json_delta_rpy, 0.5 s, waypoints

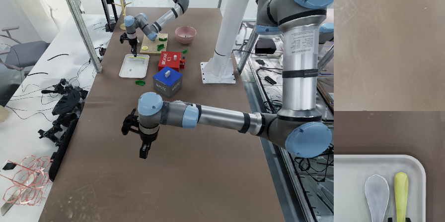R 701 -183 40, 0 0 -100, -4 -100 0, 21. L 475 804 275, 11 5 -99, -21 -97 -7, 87. Camera 377 1125 1005, 2 -58 -81, -100 -3 0

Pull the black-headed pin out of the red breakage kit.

{"right": {"position": {"x": -136.5, "y": 25.2, "z": 53.5}, "rotation": {"roll": 1.8, "pitch": -3.0, "yaw": 30.0}}}
